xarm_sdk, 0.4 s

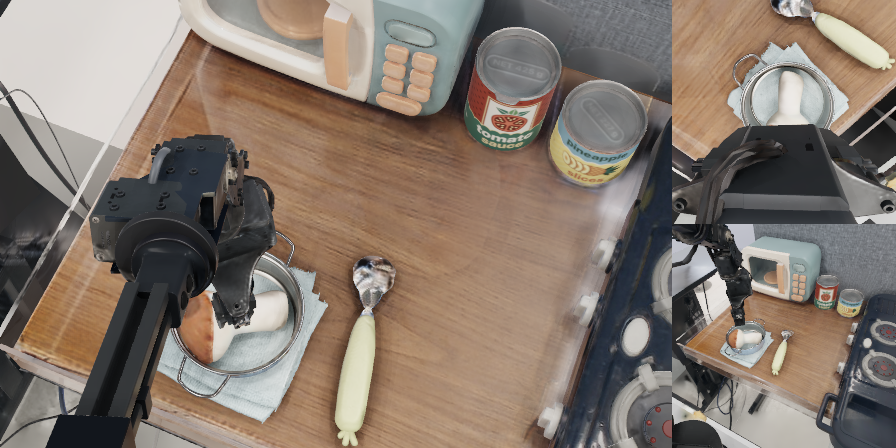R 266 116 103, -1 2 -100, -72 -69 0, 47. Camera 61 -58 770, 37 16 -91, 39 -92 0
arm.set_servo_cartesian([266.0, 115.9, 102.7, -180.0, 1.3, -46.2])
arm.set_gripper_position(784)

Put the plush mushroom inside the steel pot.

arm.set_servo_cartesian([263.3, 124.4, 116.3, -180.0, 0.7, -45.9])
arm.set_gripper_position(850)
